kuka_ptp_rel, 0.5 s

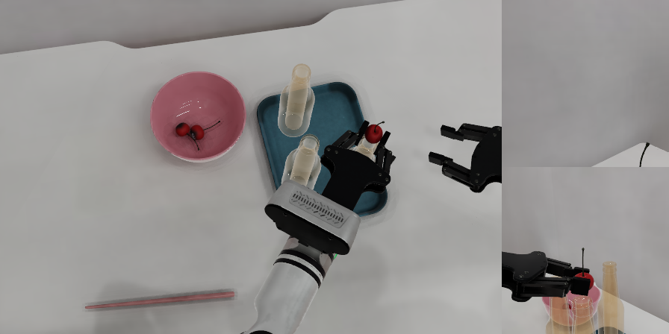R joints 45 77 -56 49 -86 -94 21, 374 -253 194, 58 75 -31, 79 -61 0, 35. L joints -44 -121 -19 -80 53 49 76, 394 -152 226, 75 -62 -22, -64 -77 -1, 23. Camera 120 57 1033, 31 -6 -95, -18 -98 0

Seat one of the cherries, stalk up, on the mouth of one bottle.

R: GRIP(34.0)
L: PTP_REL {A1 -1.69, A2 0.28, A3 1.33, A4 -0.20, A5 -1.18, A6 1.86, A7 -1.25}
L: GRIP(18.6)
